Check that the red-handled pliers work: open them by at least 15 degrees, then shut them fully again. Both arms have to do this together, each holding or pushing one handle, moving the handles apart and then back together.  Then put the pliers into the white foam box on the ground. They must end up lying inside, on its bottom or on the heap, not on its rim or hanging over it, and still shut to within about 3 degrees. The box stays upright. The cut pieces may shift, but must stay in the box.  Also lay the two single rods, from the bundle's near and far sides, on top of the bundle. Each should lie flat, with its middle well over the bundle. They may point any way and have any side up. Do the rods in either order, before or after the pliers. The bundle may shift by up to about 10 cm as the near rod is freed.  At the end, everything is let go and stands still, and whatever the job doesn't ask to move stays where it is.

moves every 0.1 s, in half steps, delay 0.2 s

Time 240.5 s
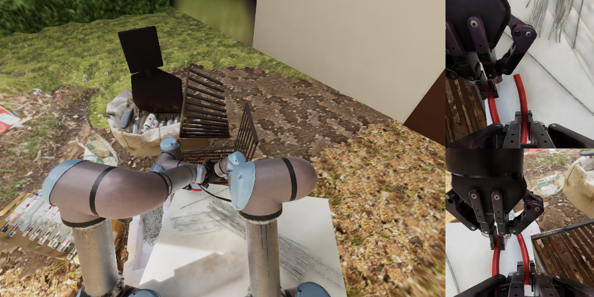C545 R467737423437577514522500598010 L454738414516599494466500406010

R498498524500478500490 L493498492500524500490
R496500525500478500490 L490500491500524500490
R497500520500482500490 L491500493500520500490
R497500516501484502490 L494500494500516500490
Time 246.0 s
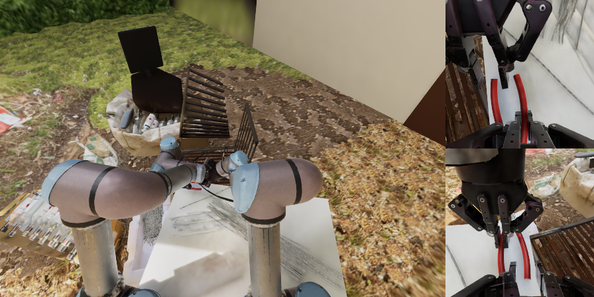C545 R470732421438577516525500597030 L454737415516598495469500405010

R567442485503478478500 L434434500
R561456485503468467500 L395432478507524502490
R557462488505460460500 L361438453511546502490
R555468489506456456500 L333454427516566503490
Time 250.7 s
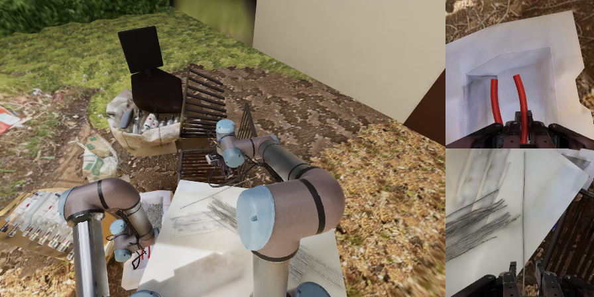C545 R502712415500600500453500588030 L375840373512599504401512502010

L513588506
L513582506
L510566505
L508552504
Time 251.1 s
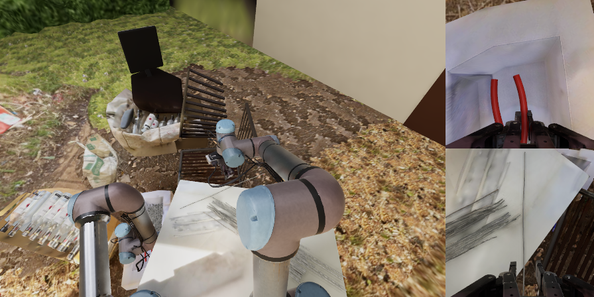C545 R502712415500600500453500588030 L377852374512599504401512502010

L505542502
L505534502
L504530501
L504526501
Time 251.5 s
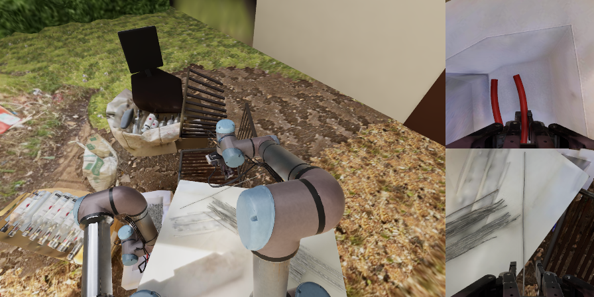C545 R502712415500600500453500588030 L378859375512599504401512502010

L503518501
L503512501
L501506502501498502514
L501504502501498502511
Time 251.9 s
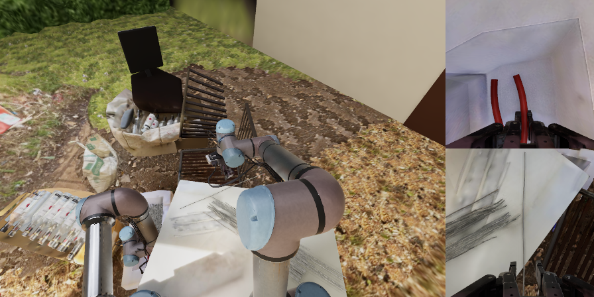C545 R502712415500600500453500588030 L378862375512599504401512502010

L500502500501500502511
L500502500500500500511
L499500498498500501505
hold
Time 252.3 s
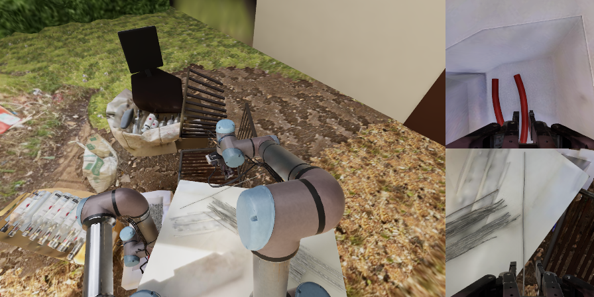C545 R502712415500600500453500588030 L378862375512599505401512501019

hold
hold
hold
hold
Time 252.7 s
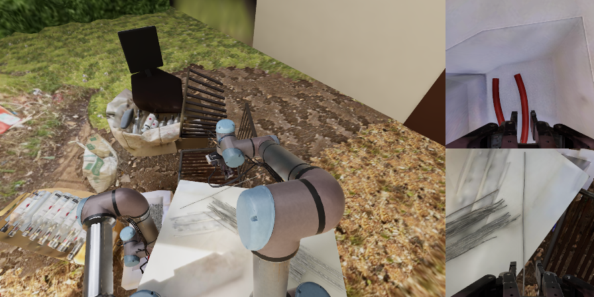C545 R502712415500600500453500588030 L379863375512599504401512501021

hold
L499498503
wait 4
R498504501 L498492501
R498510501 L497482499
R498526501 L495466498
R498540501 L492452496
R499566498 L489432493
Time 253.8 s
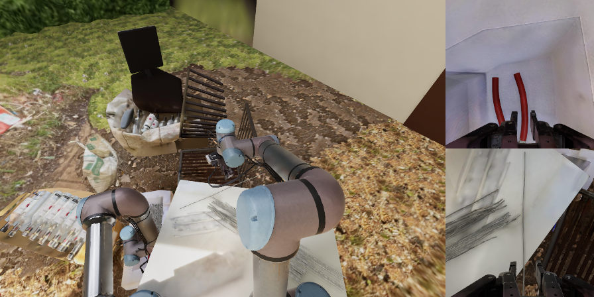C545 R502712415500600500453500588030 L378861375511599504401511501021

R499582498 L487418492
R499590498 L484388491
R497594499 L479364488
R497588499 L476338487
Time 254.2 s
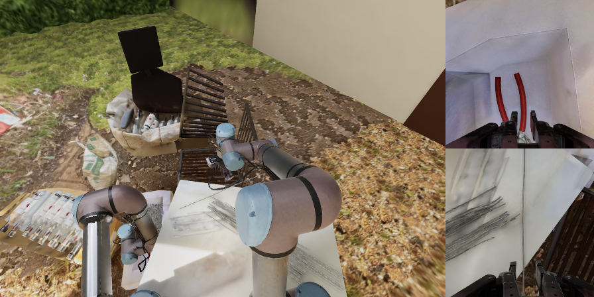C545 R502718415500600500453500588030 L377854375511599504401511501021

R497582499 L473320484
R499570498 L473314484
R499560498 L473310484
R499548498 L475328483500500500540
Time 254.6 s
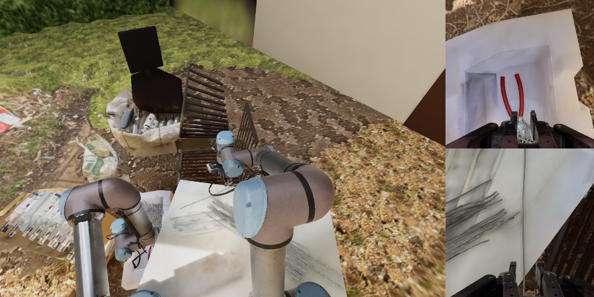C545 R502728416500600500453500588030 L374836374511599504401511501021

R499538498 L478346485500500500540
R499532498 L483382487500500500540
R499526498 L488412489500500500540
R499520498 L491446493500500500540
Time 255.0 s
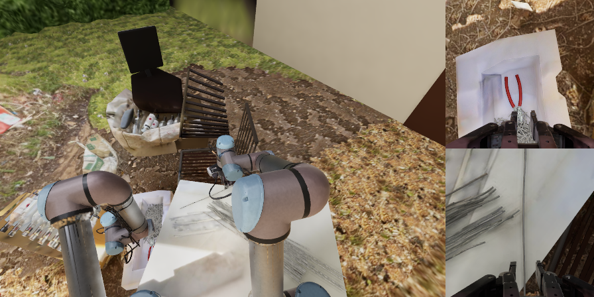C545 R502734416500600500453500588030 L371813373511599504401511502034

R499514498 L495468493500500500538
R499510496 L496484495500500500526
R499508496 L499492496500500500527
R499506498 L499498496499500498517
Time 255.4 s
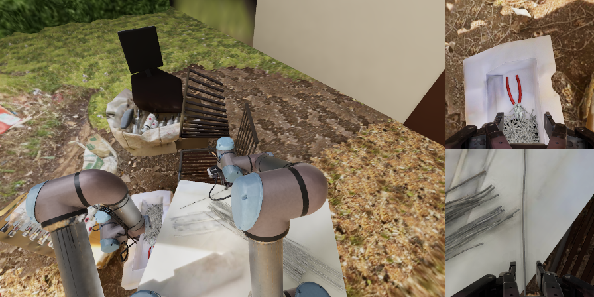C545 R502736416500600500453500588030 L370806372511599505401511502066

R499504498
L501500496
hold
hold
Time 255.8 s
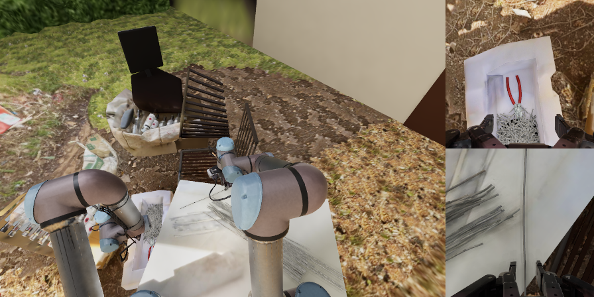C545 R502737415500600500453500588030 L370806372512599505401512502088

hold
R499510498500500500484
R499516498500502500484
R499522498500502500484
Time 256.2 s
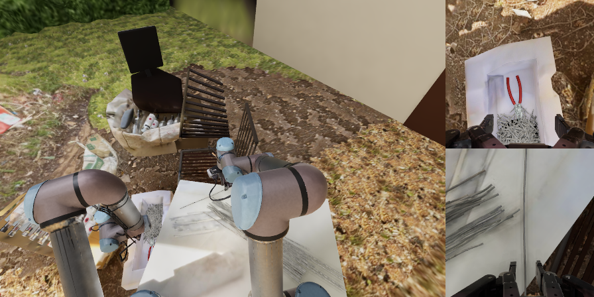C545 R502737415500600500453500588030 L370806372512599504401512502088

R499524498
R499520498
R500518500
R500514500
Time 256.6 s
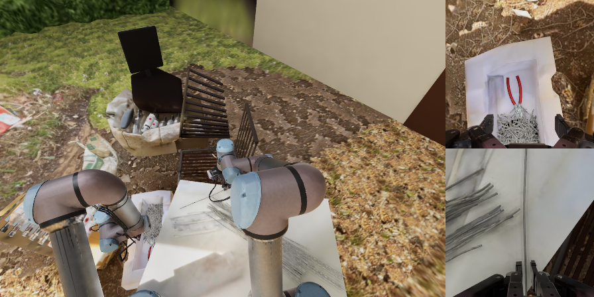C545 R502739415500600500454500589014 L370806372512599504401512502088

R500512500
R500508500
R500506500
hold
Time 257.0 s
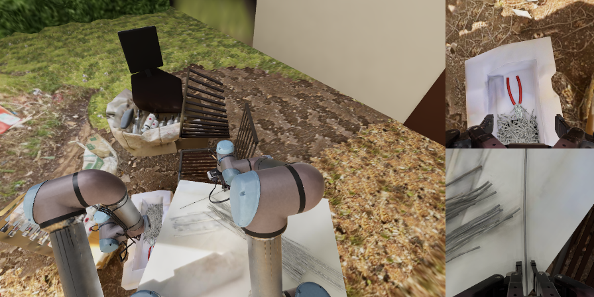C545 R502741415500600500454500589014 L370806372512599504401512502088

hold
hold
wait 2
R500498500500500500485
R500498500500500500485
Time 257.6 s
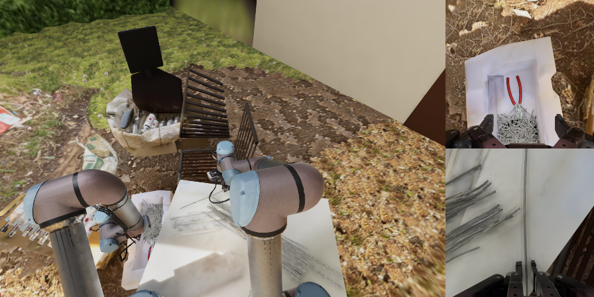C545 R502742415500600500454500589014 L370806372512599504401512502088

R500498500500500500485
hold
hold
hold
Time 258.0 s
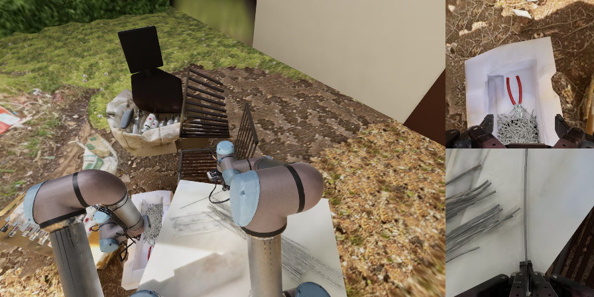C545 R502742415500600500454500589003 L370806372512599504401512502088

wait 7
R501494502
R501488502
R500476500
R500468500
R504448494
R509430488
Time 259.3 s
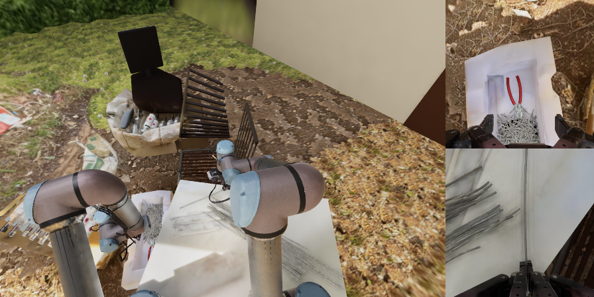C545 R502740415500600500454500589003 L370806372512599504401512502088

R527436463500516500496
R544446438500534500496
R569466402500556500496
R589482373500572500496
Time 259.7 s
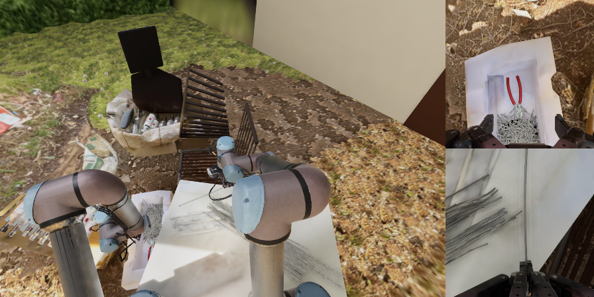C545 R503733413500600500455500590003 L370806372512599504401512502088

R603492354500582500496
R612498342500588500496
R615500337500590500496
R617502332500592500496
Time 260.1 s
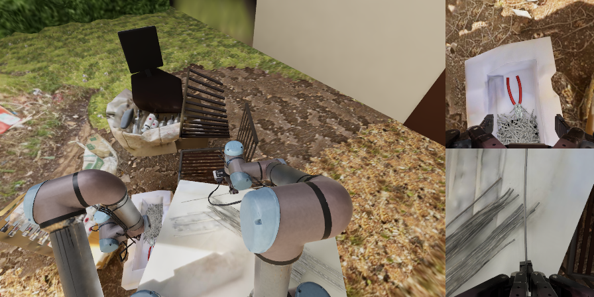C545 R512729400500600500481500598003 L370806372512599504401512502088

R617504332500592500496
R616504330500592500496
R608506342500588500496
R600508355500582500496
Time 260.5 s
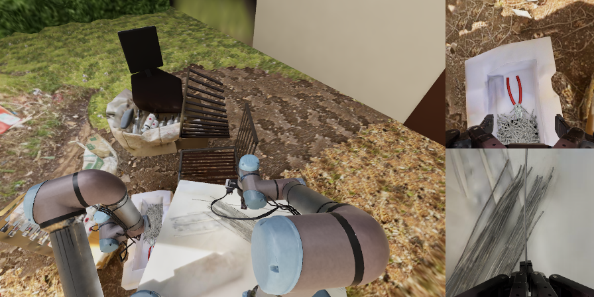C545 R528729378500600500523500597003 L370806372512599504401512502088

R578518384500564500496
R560526411500548500496
R538540440498530501496
R524548464500518500496
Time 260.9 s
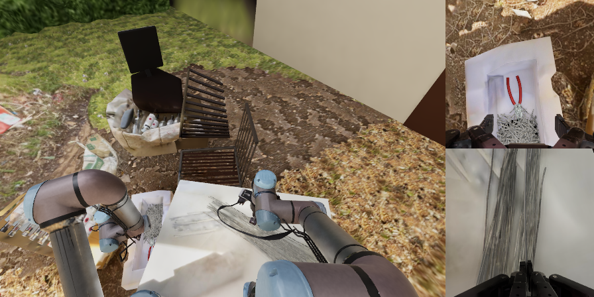C545 R539730362500600501552499585003 L370806372512599504401512502088

R512546481500508500496
R507540489
R504534492
R502528495
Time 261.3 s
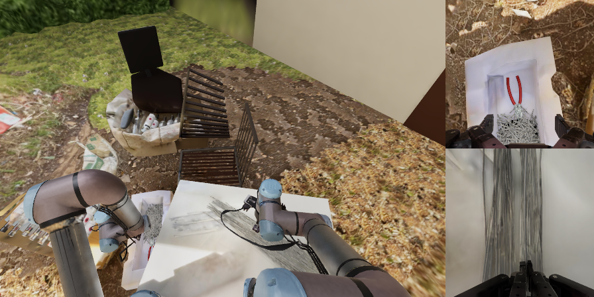C545 R542735358500600501558499581003 L370806372512599504401512502088

R501522496
R501516497
R501510497498500501514
R501506497498500501509
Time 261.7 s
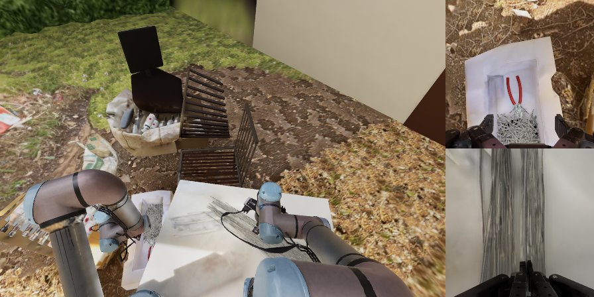C545 R542737358500600501558499581003 L370806372512599504401512502088

R501504497498500501509
R499504498498500501509
R499504498
hold
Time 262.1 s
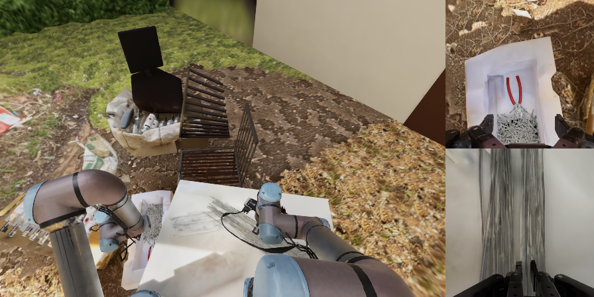C545 R542738358500600501558499581013 L370806372512599504401512502088

hold
hold
hold
hold
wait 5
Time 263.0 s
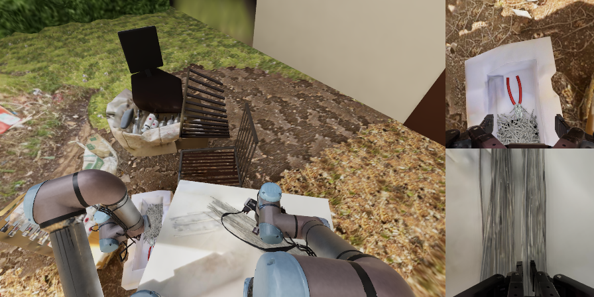C545 R542738357500600500558500581012 L370806372512599504401512502088

hold
R500488500
R500476500
R502458482503502497537
R507444466507502495537
R514454430515504488537
R519468396520504485537
R523486373525504481522
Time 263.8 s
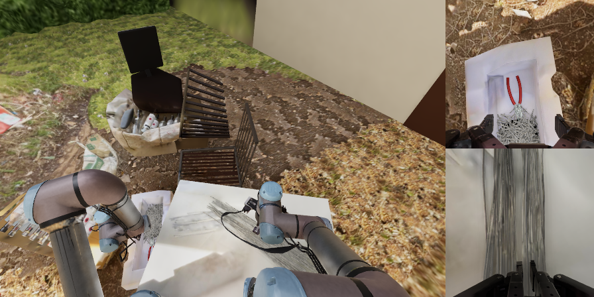C545 R543734356501600502559498581020 L370806372512599504401512502088

R524498362529506479507
R520518387524504483500
R516534414517504488500
R511538445510502492500
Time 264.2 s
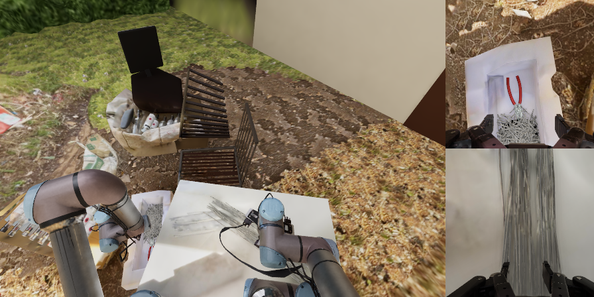C545 R545730343508599511560486579049 L370806372512599504401512502088

R506538468504502494500
R503526484
R501518491
R500510494
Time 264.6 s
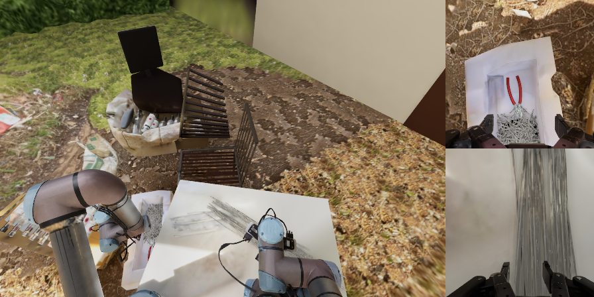C545 R547734335512598517560479577049 L370806372512599504401512502088

R501506496
R501504496
R499504498
hold
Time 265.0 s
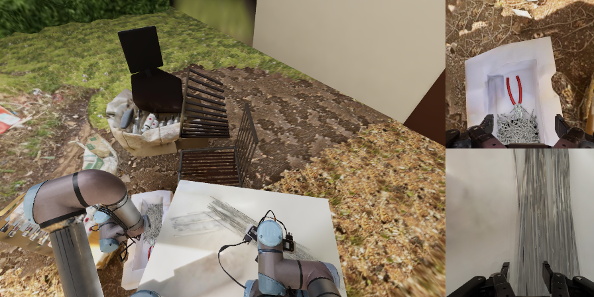C545 R547736334513598517560479577049 L370806372512599504401512502088

R499510498
R501516497
R501520497
R501520497
R504518501
R505516502
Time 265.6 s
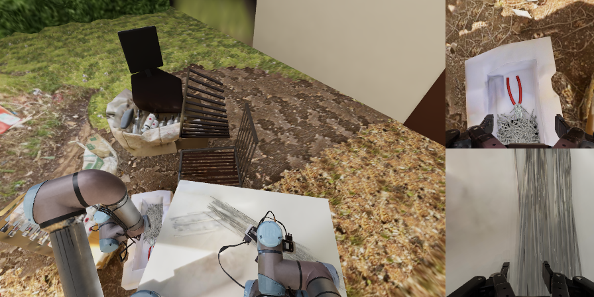C545 R547737334513598517560479577049 L370806372512599504401512502088

R510512509
R513508512
R517506517
R517504519
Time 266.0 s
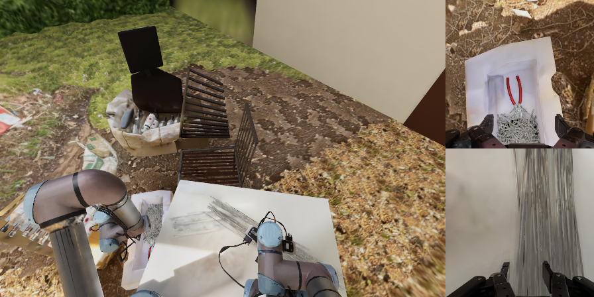C545 R547739335513598517560479577049 L370806372512599504401512502088

R523502524
R525502529
R532500536
R535498541
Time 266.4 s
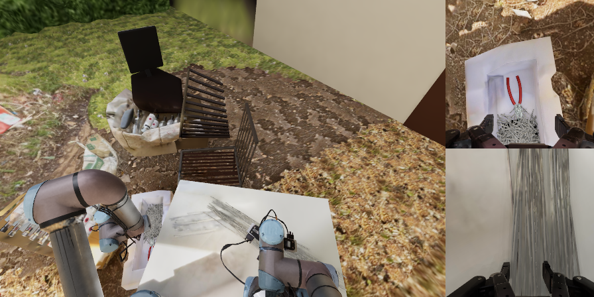C545 R549739337513598517560479577049 L370806372512599504401512502088

R533498539
R532498537
R523500528
R515500518
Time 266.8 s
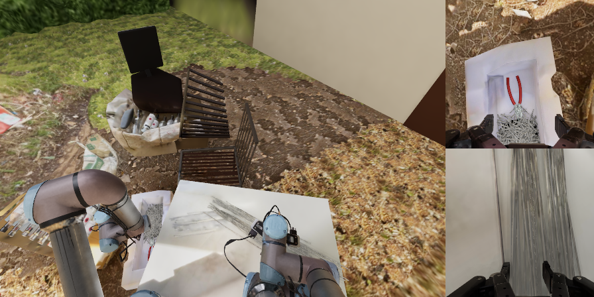C545 R553739341513598516560479577049 L370806372512599504401512502088

R508500512
R505500507
R503500503
hold
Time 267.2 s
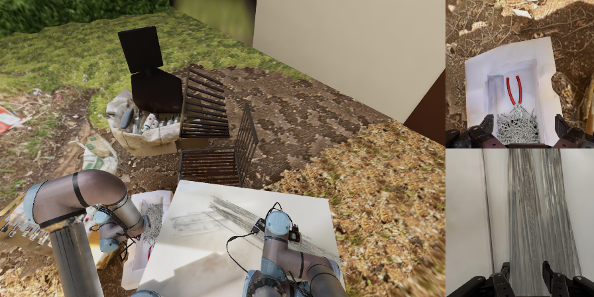C545 R555739344513598517560479577049 L370806372512599504401512502088

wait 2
R490496497497498503500
R479494495494496506500
R451488487485492512500
R428482481478488516500
R413480475473486520500
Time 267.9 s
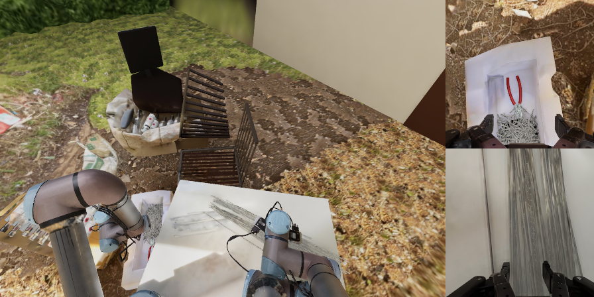C545 R555739344512598516560480578049 L370806372512599504401512502088

R405478472471486521500
R422492476476488517465
R440506481483492512465
R462518488489494506465
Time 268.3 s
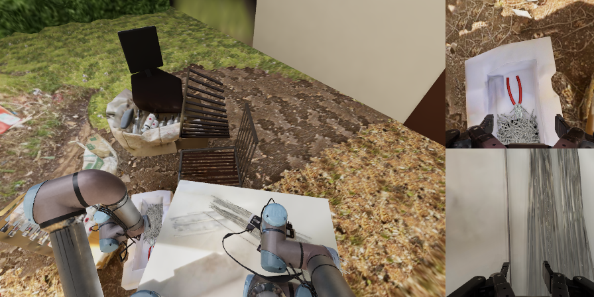C545 R546737341504600507556492582049 L370806372512599504401512502088

R478524493493498505490
R488524496496498501480
R495522498498500501495
R497520497
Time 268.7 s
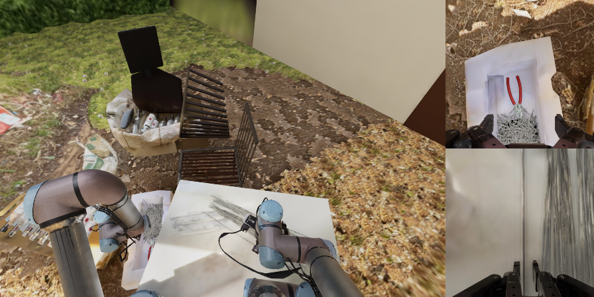C545 R540738340500600501554499584015 L370806372512599504401512502088

R497516497
R499512496
R499508496
R499506496
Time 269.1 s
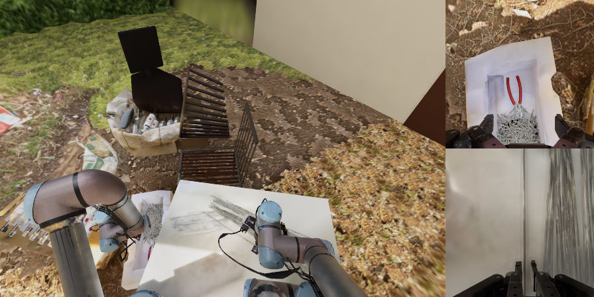C545 R540740340500600501554499584015 L370806372512599504401512502088

R499504496
hold
hold
hold
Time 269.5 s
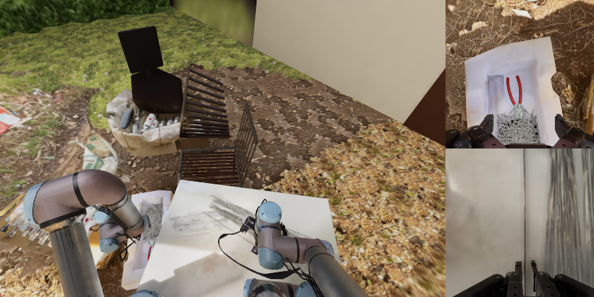C545 R540741340500600501554499584015 L370806372512599504401512502088

R499502498500500500485
R499500498500500500485
R500500500500500500485
hold
hold
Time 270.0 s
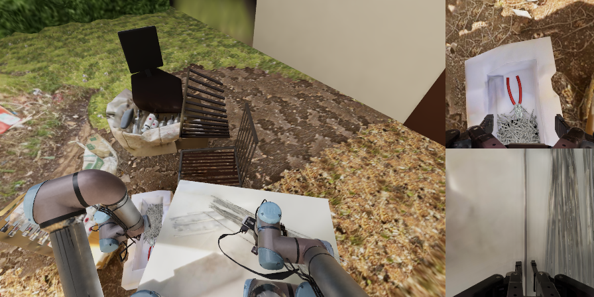C545 R539741340500600501554500584009 L370806372512599504401512502088

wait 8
R500494500
R500488500
R500476500
R500464500
R512450509
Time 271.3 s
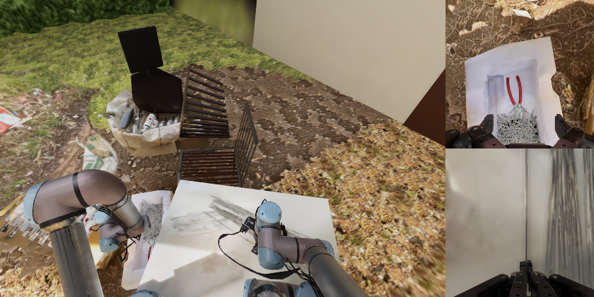C545 R539741340500600500554500584003 L370806372512599504401512502088

R525438517
R556450538500496500497
R582462554
R594482562500492500497
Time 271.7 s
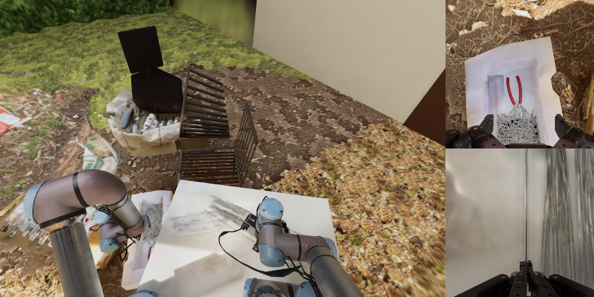C545 R541734341500600500554500584003 L370806372512599504401512502088

R596494564500492500497
R574516548500494500497
R553530537
R533536520
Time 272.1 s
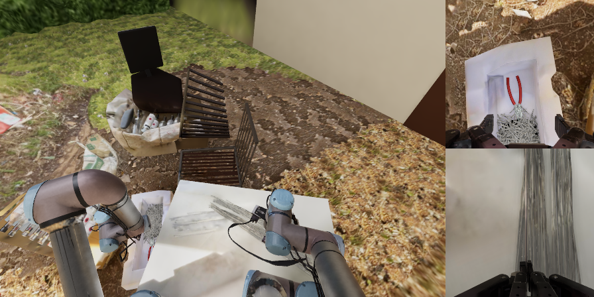C545 R551732347500600500552500585003 L370806372512599504401512502088

R517536511
R508532504
R503526501
R502518499
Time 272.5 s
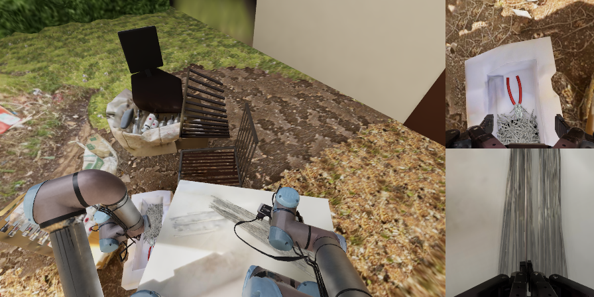C545 R556736351500600500551500586003 L370806372512599504401512502088

R500512500
R499508498500500500514
R499504498500500500509
R499504498500500500509
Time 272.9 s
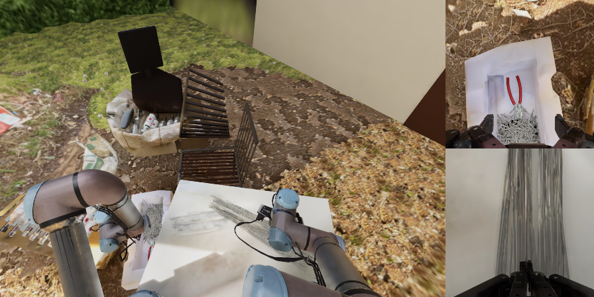C545 R556738351500600500551500586003 L370806372512599504401512502088

R499502498500500500509
hold
hold
hold
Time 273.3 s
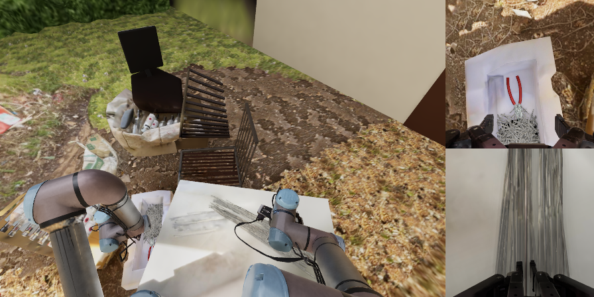C545 R556738351500600500551500586012 L370806372512599504401512502088

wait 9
R500490500
R500482500
R500462500
R501444502
R501416502
R501396502
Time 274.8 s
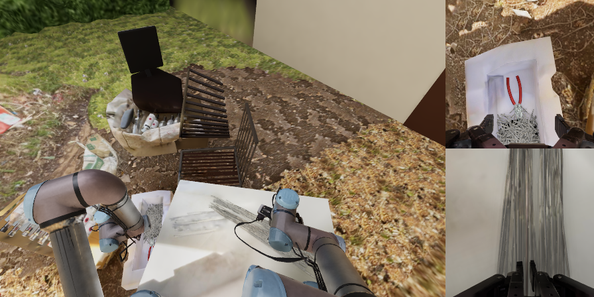C545 R556737351500600500551500586012 L370806372512599504401512502088

R501370502
R500350500
R500354500500500500540
R499360498500500500540
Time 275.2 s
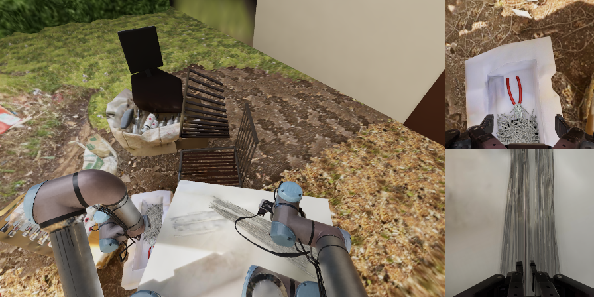C545 R556725351500600500551500586012 L370806372512599504401512502088

R499390498500500500540
R499416498500500500540
R499444498500500500540
R500466500500500500540
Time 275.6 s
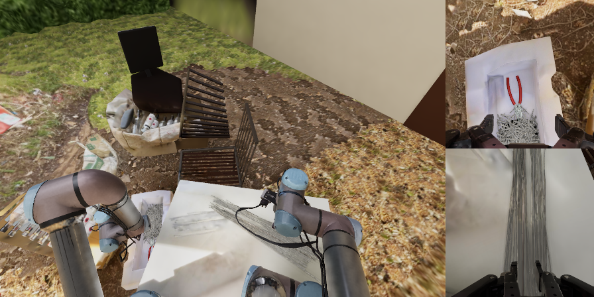C545 R556709351500600500551500586034 L370806372512599504401512502088

R500482500500500500535
R500490500500500500535
R500494500500500500522
R500496500500500500507
